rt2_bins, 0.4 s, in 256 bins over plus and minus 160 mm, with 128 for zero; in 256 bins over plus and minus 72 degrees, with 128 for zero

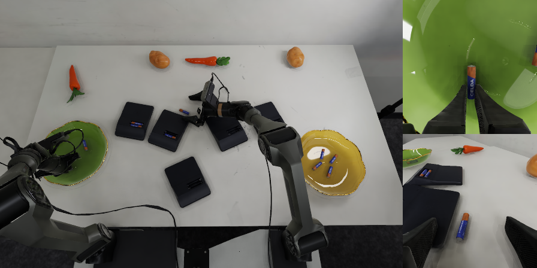R 490 39 22, 24 91 -34, 97 -26 -2, 94. L 245 473 17, 13 8 -99, 50 -87 0, 9. Camera 5 -5 857, 41 -1 -91, -1 -100 0

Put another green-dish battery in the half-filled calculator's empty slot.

0 128 128 128 128 128 128 16 141 92 161 123 125 135 255
